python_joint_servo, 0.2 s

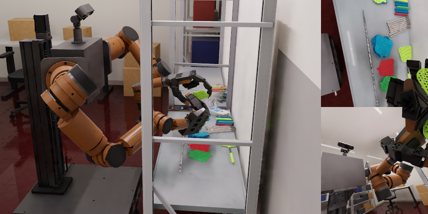R joints 130 -98 64 73 21 -32 -69, 482 -19 246, -48 66 58, -11 -70 71, 90, tips -93 -61 159, -138 -165 149, -106 -177 151, -37 -90 43, -19 -109 35. L joints -138 -100 -22 67 -117 89 -93, 504 35 235, 34 -27 -90, 83 55 14, 95, tips -91 61 159, -143 170 143, -110 182 149, -37 90 42, -19 109 34. Camera 508 -1777 851, -9 93 -34, 100 10 0
right.servo_j([2.265, -1.712, 1.124, 1.273, 0.366, -0.553, -1.212])
right.gripper.move(0.090)
right.move_thumb(-0.093, -0.061, 0.159)
right.move_index(-0.138, -0.165, 0.149)
right.move_middle(-0.106, -0.177, 0.151)
right.move_ring(-0.037, -0.090, 0.043)
right.move_little(-0.019, -0.109, 0.035)
left.servo_j([-2.404, -1.752, -0.376, 1.177, -2.045, 1.552, -1.621])
left.gripper.move(0.095)
left.move_thumb(-0.091, 0.061, 0.159)
left.move_index(-0.143, 0.170, 0.143)
left.move_middle(-0.110, 0.182, 0.149)
left.move_ring(-0.037, 0.090, 0.042)
left.move_little(-0.019, 0.109, 0.034)

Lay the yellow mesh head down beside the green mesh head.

right.gripper.move(0.088)
left.gripper.move(0.120)
left.move_thumb(-0.093, 0.057, 0.161)
left.move_index(-0.156, 0.185, 0.140)
left.move_middle(-0.131, 0.206, 0.138)
left.move_ring(-0.037, 0.090, 0.043)
